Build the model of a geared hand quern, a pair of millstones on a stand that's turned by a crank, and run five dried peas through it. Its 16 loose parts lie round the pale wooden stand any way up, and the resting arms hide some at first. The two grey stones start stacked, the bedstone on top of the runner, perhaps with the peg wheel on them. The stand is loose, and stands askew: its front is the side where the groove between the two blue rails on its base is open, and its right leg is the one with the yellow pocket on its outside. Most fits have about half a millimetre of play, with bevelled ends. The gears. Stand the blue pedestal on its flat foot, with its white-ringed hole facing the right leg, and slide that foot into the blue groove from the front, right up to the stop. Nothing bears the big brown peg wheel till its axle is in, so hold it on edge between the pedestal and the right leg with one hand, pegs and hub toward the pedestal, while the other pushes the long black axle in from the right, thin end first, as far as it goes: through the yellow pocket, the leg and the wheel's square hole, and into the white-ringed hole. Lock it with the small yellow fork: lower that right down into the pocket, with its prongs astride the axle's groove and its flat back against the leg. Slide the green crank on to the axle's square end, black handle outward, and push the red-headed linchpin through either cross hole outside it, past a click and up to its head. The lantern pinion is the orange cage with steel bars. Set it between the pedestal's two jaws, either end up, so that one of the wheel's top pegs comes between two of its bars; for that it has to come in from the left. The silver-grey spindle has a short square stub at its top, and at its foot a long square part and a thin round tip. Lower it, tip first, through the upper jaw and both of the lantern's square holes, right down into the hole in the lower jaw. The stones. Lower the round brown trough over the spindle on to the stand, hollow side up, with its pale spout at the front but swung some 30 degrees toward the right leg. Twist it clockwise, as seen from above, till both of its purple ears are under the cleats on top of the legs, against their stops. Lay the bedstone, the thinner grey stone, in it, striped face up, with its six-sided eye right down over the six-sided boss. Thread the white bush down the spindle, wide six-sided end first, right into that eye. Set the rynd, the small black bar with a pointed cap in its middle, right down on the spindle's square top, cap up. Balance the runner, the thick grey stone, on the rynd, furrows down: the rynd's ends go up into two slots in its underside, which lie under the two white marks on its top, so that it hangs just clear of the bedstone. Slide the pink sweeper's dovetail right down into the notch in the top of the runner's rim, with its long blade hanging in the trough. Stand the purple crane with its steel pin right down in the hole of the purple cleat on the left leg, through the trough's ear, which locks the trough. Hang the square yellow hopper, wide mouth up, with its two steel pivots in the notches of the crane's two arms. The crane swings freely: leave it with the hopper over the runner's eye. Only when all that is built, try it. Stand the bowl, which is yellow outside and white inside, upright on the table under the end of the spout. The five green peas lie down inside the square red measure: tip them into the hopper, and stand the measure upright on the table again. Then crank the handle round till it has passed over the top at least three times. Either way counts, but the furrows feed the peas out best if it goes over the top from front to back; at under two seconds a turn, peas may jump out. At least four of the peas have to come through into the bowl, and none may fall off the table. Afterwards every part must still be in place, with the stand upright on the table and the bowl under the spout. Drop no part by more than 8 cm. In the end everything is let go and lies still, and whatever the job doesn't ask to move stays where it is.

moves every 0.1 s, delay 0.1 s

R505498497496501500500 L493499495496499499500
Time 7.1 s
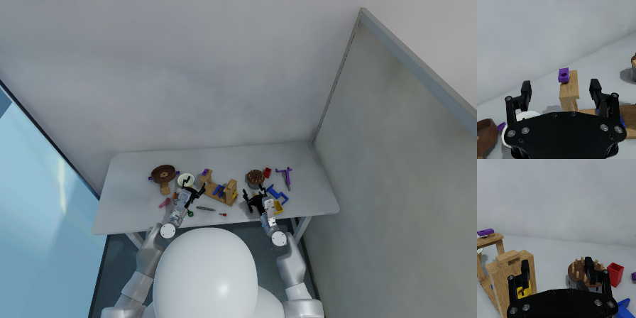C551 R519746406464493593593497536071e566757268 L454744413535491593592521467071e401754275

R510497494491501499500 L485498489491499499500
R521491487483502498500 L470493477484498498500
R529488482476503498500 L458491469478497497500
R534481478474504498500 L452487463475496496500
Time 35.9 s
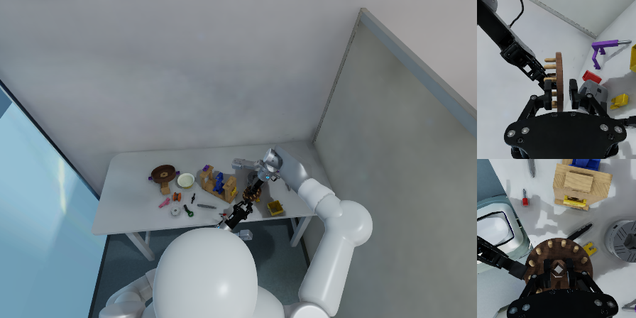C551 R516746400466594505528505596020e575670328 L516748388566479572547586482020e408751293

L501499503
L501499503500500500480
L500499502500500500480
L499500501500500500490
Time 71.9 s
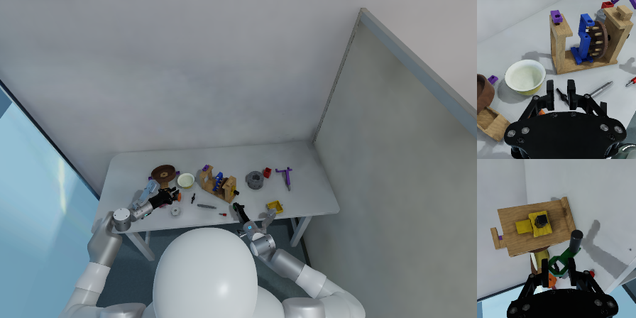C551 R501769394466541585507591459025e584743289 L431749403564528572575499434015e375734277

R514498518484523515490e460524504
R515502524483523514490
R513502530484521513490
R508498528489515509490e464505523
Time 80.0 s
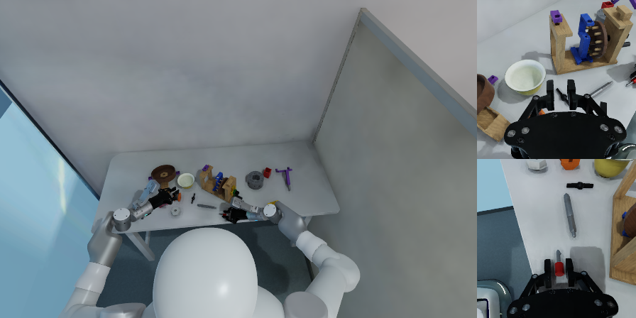C551 R485783390416549523520489597019e584726312 L431749403564528572575499434015e375734277

R500501501500501499481
R500500500500500500489
R500500500500500500489
R501501500500500500489
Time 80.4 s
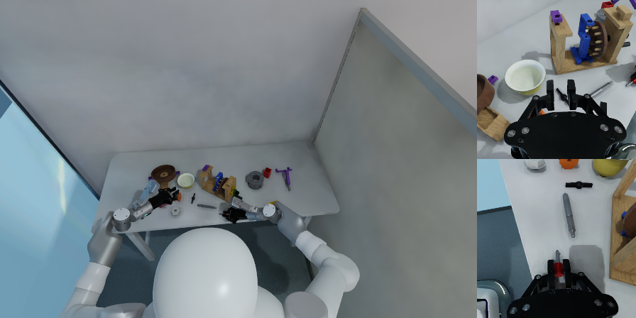C551 R485783390417550524521488597011e585725312 L431749403564528572575499434015e375734277

R501497500
R500494500
R500484500
R500475501
R500475502
R500480501
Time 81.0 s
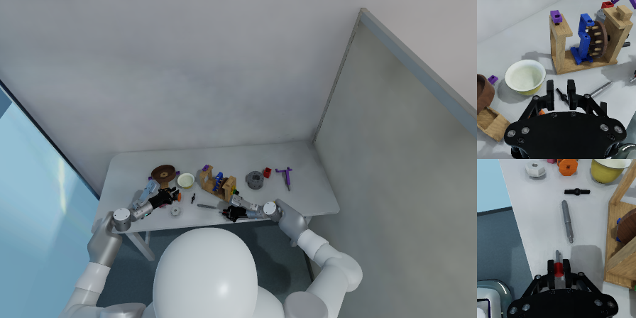C551 R485776390417550524521488597011e586724312 L431749403564528572575499434015e375734277

R500489500
R500495501
hold
hold
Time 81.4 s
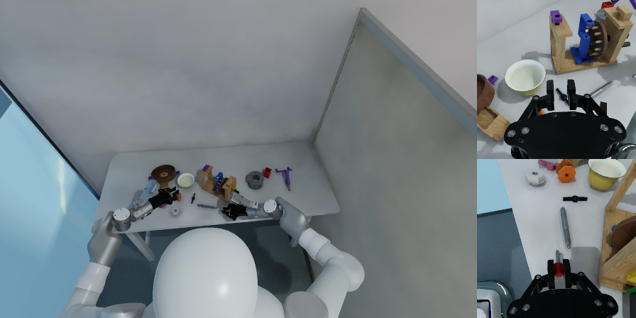C551 R485774390417550524521488597011e587722312 L431749403564528572575499434015e375734277

R501498501504499497490
R502497501508498494490
R503496502515496489490
R504496502521494485490
R504493503524491484490
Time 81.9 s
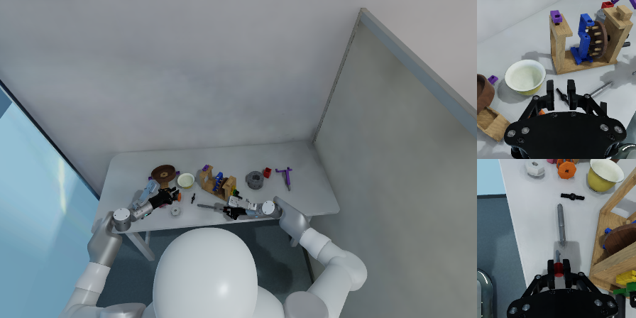C551 R486773392423556531512465593011e589720313 L431749403564528572575499434015e375734277

R505492503526490485490
R505491504527488486490
R506492503526487486490
R507491505525486488490
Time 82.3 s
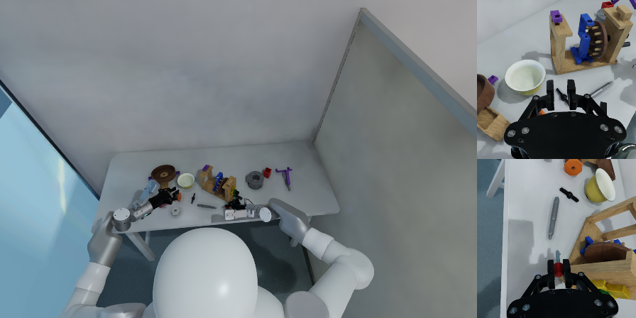C551 R489769394429556542483428567011e593714312 L431749403564528572575499434015e375734277

R507491505525485489490
R509492507525483489490
R508492507524482489490
R511492510522482489490
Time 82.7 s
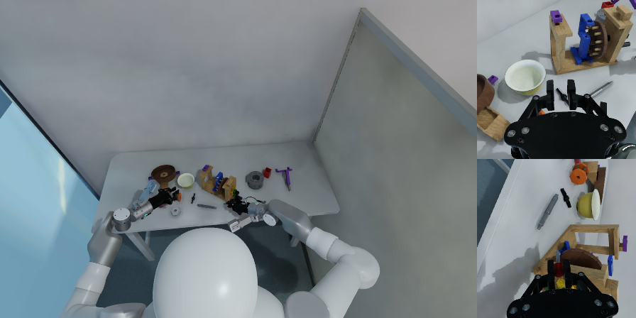C551 R491766396426551544460414533011e594711313 L431749403564528572575499434015e375734277

R511492510521480489490
R512491512520479488490e496495507
R511492512519478487490e493495510
R509489514518477488490
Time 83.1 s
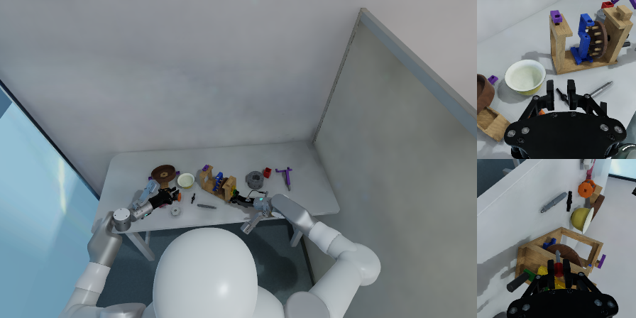C551 R496763399422552535442419490011e592707316 L431749403564528572575499434015e375734277

R509490514516477487490
R509492514514477485490
R509492514513477483490
R508492514512478481490
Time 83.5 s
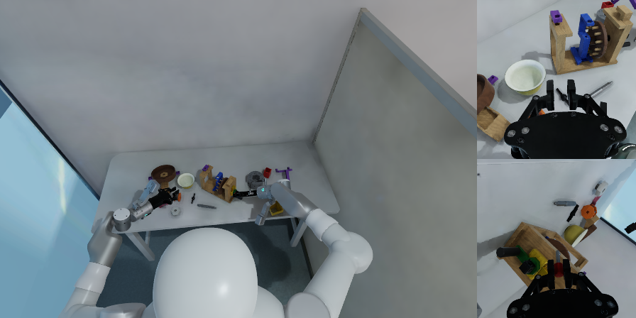C551 R499760405426565518437443447011e584700325 L431749403564528572575499434015e375734277

R507493514511478480490
R506495513510479478490
R506497513510481476490
R504498511509484475490
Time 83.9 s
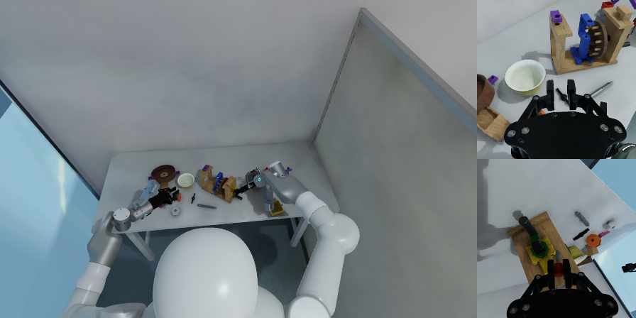C551 R502759409447584510443473422011e571689332 L431749403564528572575499434015e375734277

R503500511509487475490
R502501507507491481490
R501501504504495487490
R502501502502498494490
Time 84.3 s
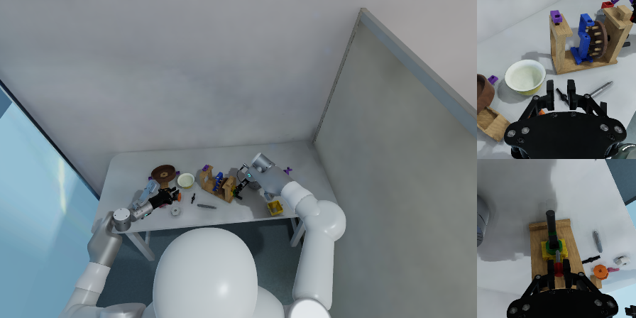C551 R502760412467593513449494414011e563683335 L431749403564528572575499434015e375734277

hold
hold
hold
hold
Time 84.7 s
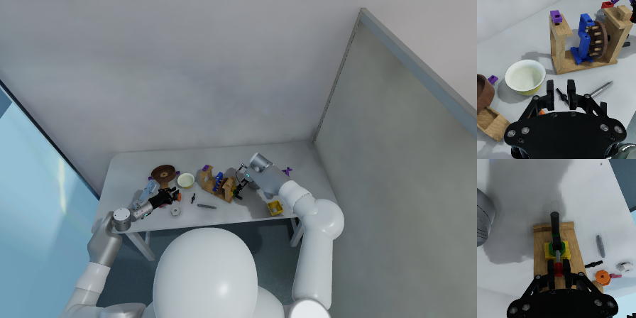C551 R502760412467593514449495414011e562683336 L431749403564528572575499434015e375734277

R500502500
R500503500
R500507500499500501490
R500512499
R500509499
R500508499
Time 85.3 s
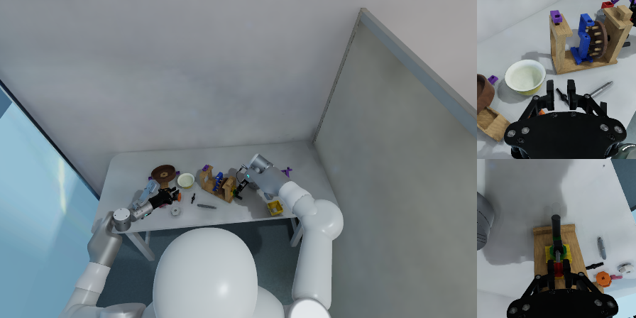C551 R502762412466593513450494414011e561684336 L431749403564528572575499434015e375734277

R500508500
R500509500
R499507499
R499507499
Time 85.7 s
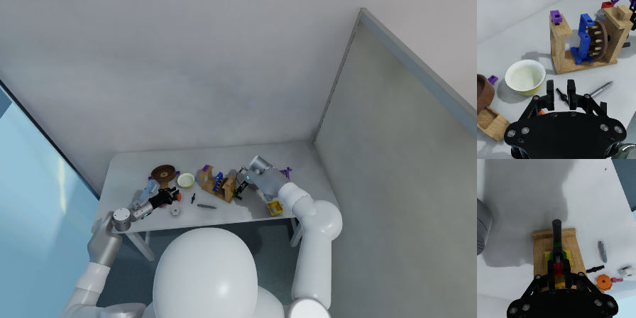C551 R502765412466593513449494414011e561685336 L431749403564528572575499434015e375734277

R500508500
R500507500
R499504500
R499503500
